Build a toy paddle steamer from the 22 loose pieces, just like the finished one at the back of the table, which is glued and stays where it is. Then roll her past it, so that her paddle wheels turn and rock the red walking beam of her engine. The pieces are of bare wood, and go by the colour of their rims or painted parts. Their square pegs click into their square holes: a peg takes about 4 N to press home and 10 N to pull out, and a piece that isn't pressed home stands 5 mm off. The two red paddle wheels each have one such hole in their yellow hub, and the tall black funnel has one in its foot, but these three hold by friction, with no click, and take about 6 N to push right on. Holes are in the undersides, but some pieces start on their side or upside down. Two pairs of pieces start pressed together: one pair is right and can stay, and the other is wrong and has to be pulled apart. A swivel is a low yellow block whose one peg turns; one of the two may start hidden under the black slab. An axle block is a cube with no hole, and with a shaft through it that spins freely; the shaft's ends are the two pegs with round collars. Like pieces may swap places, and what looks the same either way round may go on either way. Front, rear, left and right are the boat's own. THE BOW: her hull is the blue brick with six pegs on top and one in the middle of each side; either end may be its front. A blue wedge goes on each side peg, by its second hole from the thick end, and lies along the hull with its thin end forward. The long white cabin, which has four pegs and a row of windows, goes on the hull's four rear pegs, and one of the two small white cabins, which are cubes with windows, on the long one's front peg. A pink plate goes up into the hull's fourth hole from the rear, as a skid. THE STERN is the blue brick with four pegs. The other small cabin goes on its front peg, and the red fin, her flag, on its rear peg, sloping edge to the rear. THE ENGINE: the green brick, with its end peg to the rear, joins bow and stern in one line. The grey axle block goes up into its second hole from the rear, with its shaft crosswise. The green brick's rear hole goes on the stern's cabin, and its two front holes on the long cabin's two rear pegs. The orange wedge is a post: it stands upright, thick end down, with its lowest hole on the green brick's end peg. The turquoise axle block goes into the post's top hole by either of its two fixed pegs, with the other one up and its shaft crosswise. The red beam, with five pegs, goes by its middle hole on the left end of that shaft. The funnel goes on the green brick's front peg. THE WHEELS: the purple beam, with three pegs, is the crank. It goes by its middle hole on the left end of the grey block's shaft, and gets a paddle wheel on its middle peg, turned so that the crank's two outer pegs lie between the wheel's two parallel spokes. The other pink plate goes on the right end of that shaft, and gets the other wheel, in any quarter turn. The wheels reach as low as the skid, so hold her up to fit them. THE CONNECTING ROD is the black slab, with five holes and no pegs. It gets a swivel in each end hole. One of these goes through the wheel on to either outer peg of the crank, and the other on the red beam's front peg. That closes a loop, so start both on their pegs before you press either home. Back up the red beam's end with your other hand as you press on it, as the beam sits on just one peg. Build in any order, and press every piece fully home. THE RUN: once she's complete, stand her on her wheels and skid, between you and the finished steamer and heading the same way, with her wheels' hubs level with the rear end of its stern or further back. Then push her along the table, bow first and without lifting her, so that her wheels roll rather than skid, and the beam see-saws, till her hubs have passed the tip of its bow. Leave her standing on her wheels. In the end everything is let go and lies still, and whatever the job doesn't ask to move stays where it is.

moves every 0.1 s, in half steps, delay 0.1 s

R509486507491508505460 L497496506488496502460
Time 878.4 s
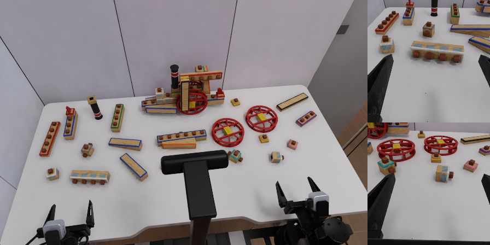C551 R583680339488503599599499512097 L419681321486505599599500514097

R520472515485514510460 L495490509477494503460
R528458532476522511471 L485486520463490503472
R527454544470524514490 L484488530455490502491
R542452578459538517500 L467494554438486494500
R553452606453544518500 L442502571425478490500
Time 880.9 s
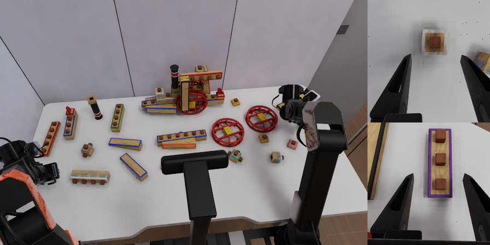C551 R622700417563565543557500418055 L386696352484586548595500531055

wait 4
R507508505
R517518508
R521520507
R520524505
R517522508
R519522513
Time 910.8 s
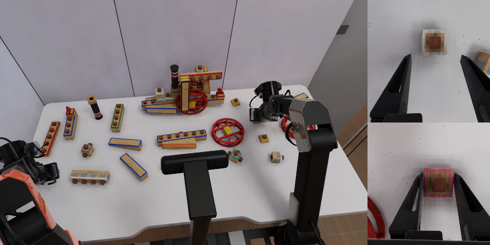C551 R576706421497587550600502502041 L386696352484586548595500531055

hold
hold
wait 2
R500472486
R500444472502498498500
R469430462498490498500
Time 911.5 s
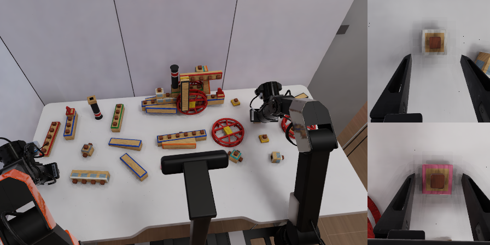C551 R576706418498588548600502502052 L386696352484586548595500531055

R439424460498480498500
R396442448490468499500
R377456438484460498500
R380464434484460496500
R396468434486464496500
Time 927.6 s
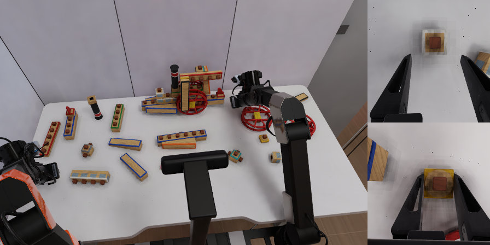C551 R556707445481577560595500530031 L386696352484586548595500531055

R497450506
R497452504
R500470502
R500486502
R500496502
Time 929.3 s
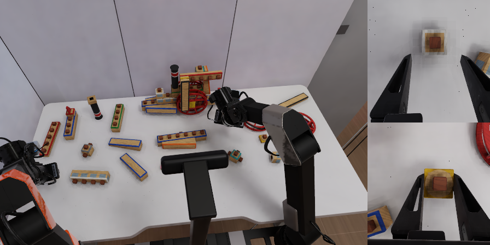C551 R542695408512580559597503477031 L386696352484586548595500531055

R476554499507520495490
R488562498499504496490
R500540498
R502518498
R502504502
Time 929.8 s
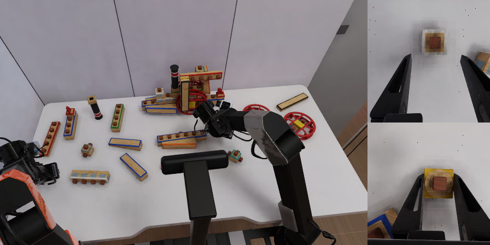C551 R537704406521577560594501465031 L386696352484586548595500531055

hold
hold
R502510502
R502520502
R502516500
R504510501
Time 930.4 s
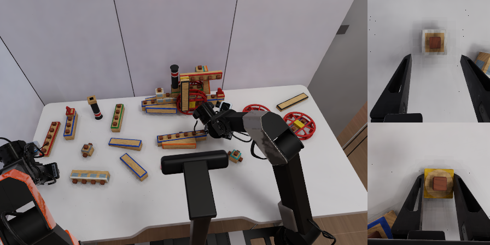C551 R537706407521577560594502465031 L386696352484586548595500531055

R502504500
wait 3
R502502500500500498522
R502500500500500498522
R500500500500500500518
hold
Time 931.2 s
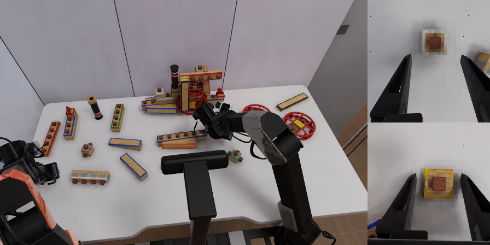C551 R537707407521577560594502465050 L386696352484586548595500531055

hold
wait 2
R492476485
R486454472502500502500
R500440488504508501500
R522430515506516501500
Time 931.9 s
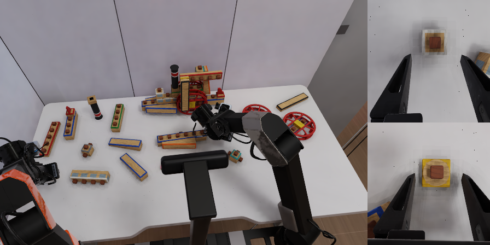C551 R537704403523577559593500464052 L386696352484586548595500531055

R562442552508528499500
R591454576509536495500
R610470581509540493500
R615486576507540493500
R621500564505540493500
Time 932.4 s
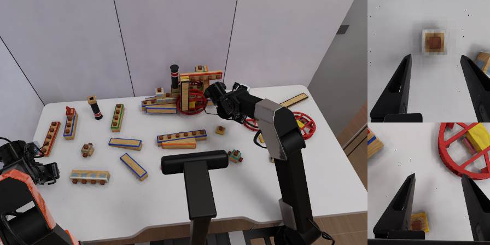C551 R556690417540572557580502441052 L386696352484586548595500531055

R625510559505540493500
R629524549505540493500
R630530541505538493500
R615532531503532494500
R602530525503528494500
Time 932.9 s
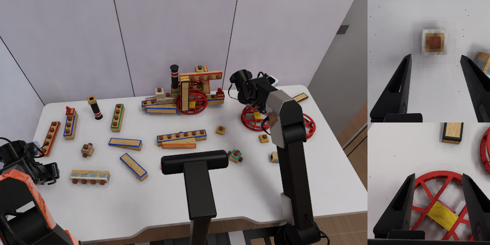C551 R587693429561566543556501417052 L386696352484586548595500531055

R570532521503516496500
R544536518
R519524507
R506510501
hold
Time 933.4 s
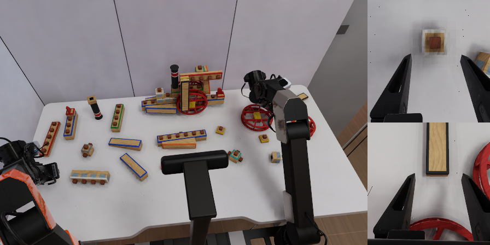C551 R600699433567564537548502412052 L386696352484586548595500531055

hold
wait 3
R507508505
R517518510
R523524509496500499500
R523526507
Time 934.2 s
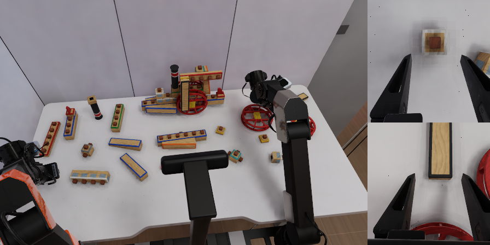C551 R602700435567564539549502413052 L386696352484586548595500531055

R521526509
R521524511
R521524507
R519524507
R510516503
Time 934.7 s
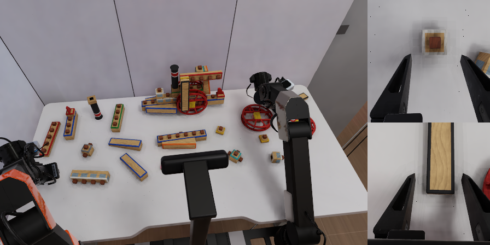C551 R607705437567564538549501413052 L386696352484586548595500531055

R504508501
R500504498
hold
hold
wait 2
R500500500500500500460
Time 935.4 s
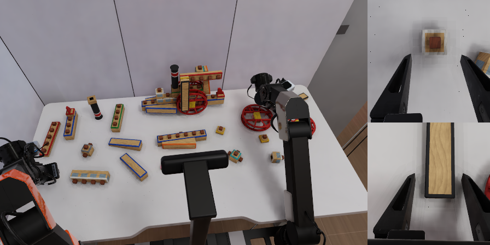C551 R607706438567564537548500412052 L386696352484586548595500531055

R500500500500500500460
R500500500500500500463
R500500500500500500470
R500500500500500500470
R500500500500500500470
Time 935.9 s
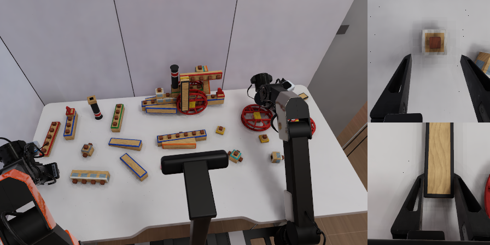C551 R607706437567564537548500412031 L386696352484586548595500531055

R500478500
R500456502
R499454504
R499458506
R500478500
R500490502
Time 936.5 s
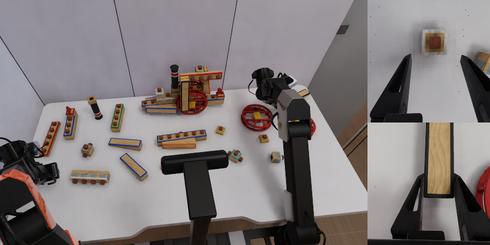C551 R607700438567565537549500413031 L386696352484586548595500531055

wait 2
R502496500
R500496500
hold
R472488498500492500490
R444480497500486500490
R400464491500474500490
R377456486502468500490
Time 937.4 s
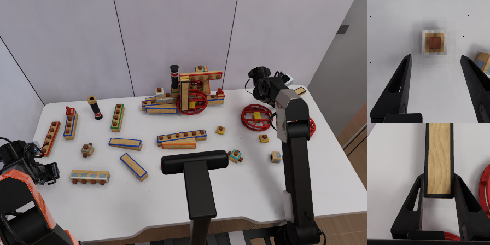C551 R601697437564565541554499416031 L386696352484586548595500531055

R364452476502464500490
R363452470502462502490
R364462458504462503490
R365472450504460503490
R369488435502460502490
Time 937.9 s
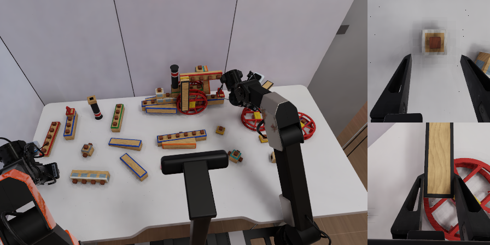C551 R568690430549565558577499436031 L386696352484586548595500531055

R374498427504460503490
R395506424502462502490
R411508426502466502490
R450520451502480500490
R477534473500490500490
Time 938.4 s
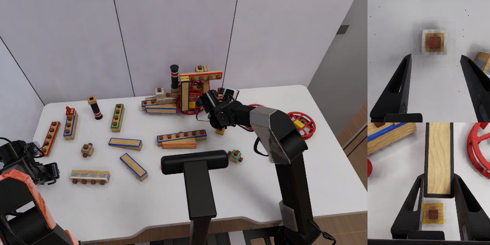C551 R540692414527565571593501463031 L386696352484586548595500531055

R497526490
R501512496
hold
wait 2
R492506481502500500490
R485510460502502502490
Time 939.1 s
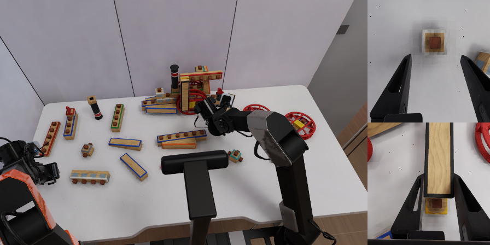C551 R539696412526565572594501465031 L386696352484586548595500531055

R486514466
R496512487
R504508499
R504504501
R504502501
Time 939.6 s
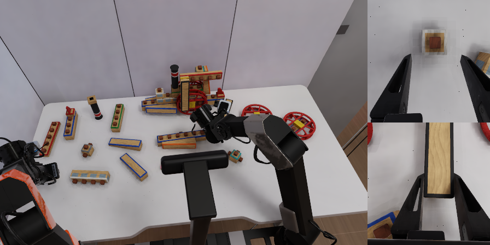C551 R537698407525565572594501466031 L386696352484586548595500531055

hold
R504502501
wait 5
R500504500
R500508500498500498490
R500508500
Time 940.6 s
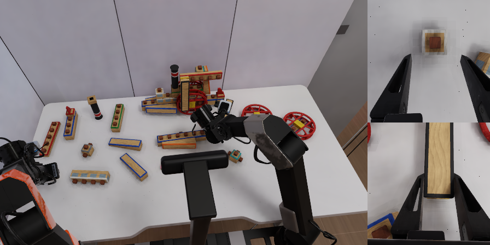C551 R537698407525565572594502465031 L386696352484586548595500531055

R500508500
R500508500
R500508500
R500506500
hold
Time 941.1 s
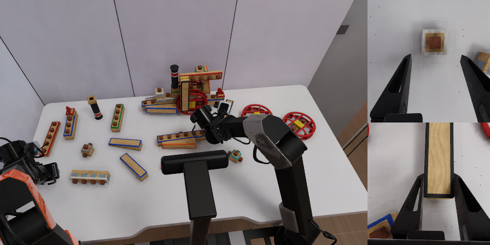C551 R537699407526565572594501465031 L386696352484586548595500531055

hold
hold
R500502498
R501504496
R501504496
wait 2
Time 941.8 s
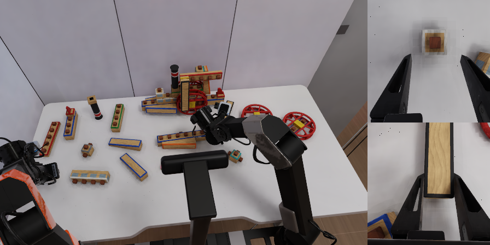C551 R538700407526565571594500465031 L386696352484586548595500531055

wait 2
R498500500
R500504502
R500516500
R501528496496498497490
R501522494
R501518494
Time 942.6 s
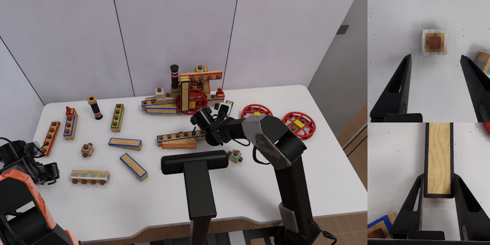C551 R537701407526564572594502465031 L386696352484586548595500531055

R501516496
R501516496
R501516496
R501514496
R501512496
R501508496
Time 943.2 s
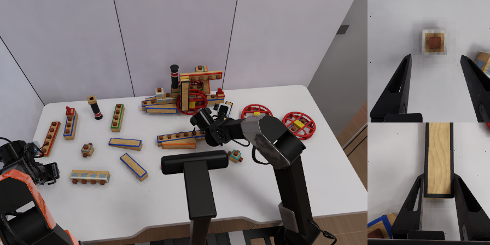C551 R537702407526565572594501465031 L386696352484586548595500531055

R501508496
R503508496
R503508496
R501508496
R501508496
R503506496
R502508498
R501508496
R501508496
R500472498500502502490
R500436500502504502490
R522424471499518510490
R539420445498530518490
R561422419496536516490
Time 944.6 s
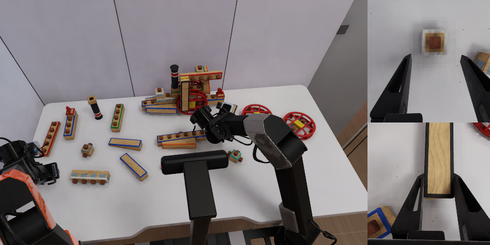C551 R541699401531570564590499457031 L386696352484586548595500531055

R570422410496542516490
R581438402496544512490
R586452400499546506490
R586478400502546502490
R586496400504544501490
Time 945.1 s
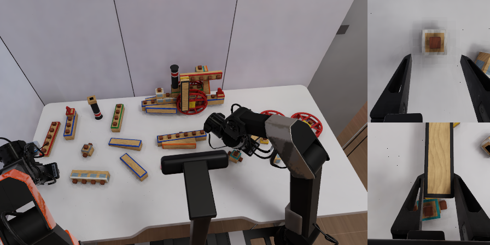C551 R560690377547578542566501425031 L386696352484586548595500531055

R585506404504542497490
R583508408507540495490
R566514428509532495490
R552520444509524495490
R526528473508512497490
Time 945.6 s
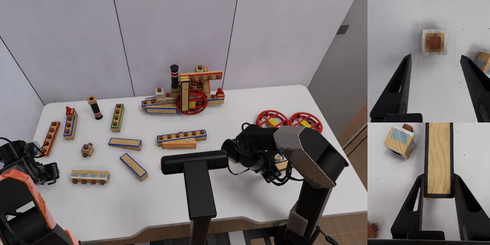C551 R579695354563574522534498406031 L386696352484586548595500531055

R509534495506502501490
R499520506506500503490
R497504508
R497494510506498503490
R497494510508498503490
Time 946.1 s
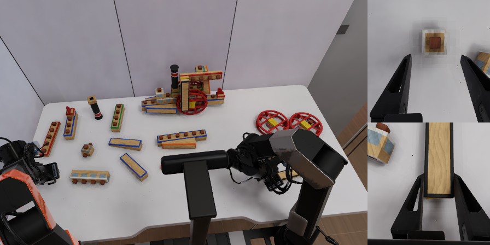C551 R582701351565573520531498405031 L386696352484586548595500531055

R497494510508500503490
R497492510508500503490
R497494508
R497496506
R497498504
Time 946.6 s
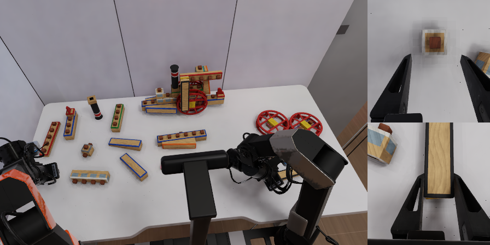C551 R582701351565573521532499405031 L386696352484586548595500531055

hold
hold
hold
R500506500
R498514502498498500490
R500512500
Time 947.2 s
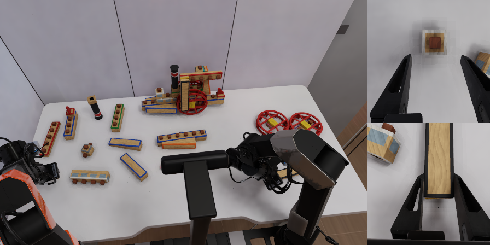C551 R581701352564574523531502405031 L386696352484586548595500531055

R503508496
R503504496
R503502496
R503502496
R503502496
R502502498
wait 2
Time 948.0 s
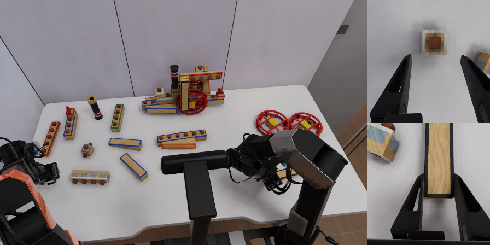C551 R581702352564574523532501405031 L386696352484586548595500531055

hold
hold
R500500500500500500521
R500500500500500500521
R500500500500500500518
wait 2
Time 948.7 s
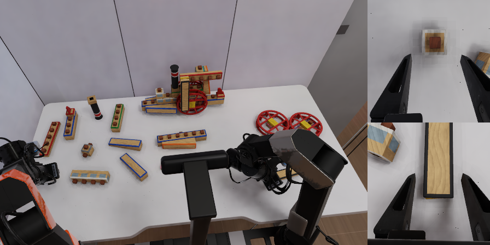C551 R581702352564574522532501405052 L386696352484586548595500531055

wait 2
R481480493
R463460489502500502500
R447452505490490515500
R447454519477484525500
R454454559477470539500
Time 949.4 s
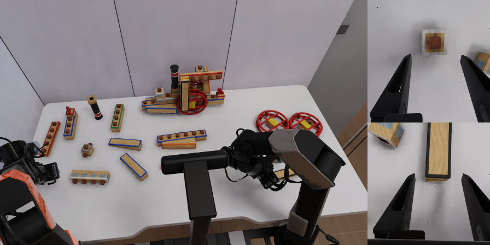C551 R574696351560578519536495407052 L386696352484586548595500531055

R462452588477456549500
R484454607484450548500
R499458613489442539500
R522484610490436527500
R536508608487432519500
